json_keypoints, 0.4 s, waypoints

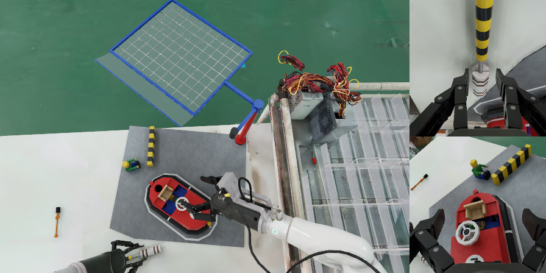R 555 40 158, 36 81 -47, 76 -54 -35, 98. L 362 193 18, 16 -47 -87, 95 31 0, 36. Camera 447 23 918, 34 -3 -94, 3 -100 4
{"right": {"points": [511.5, -56.6, 214.0, 509.5, 72.4, 178.5, 599.6, 8.1, 136.6]}, "left": {"points": [343.1, 249.2, 122.1, 388.5, 201.5, 18.0, 335.4, 184.2, 17.7]}}

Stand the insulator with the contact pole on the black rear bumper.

{"right": {"points": [511.3, -56.5, 213.8, 509.4, 72.5, 178.4, 599.5, 8.1, 136.6]}, "left": {"points": [342.6, 246.4, 117.5, 371.0, 193.9, 12.9, 352.0, 187.7, 12.8]}}
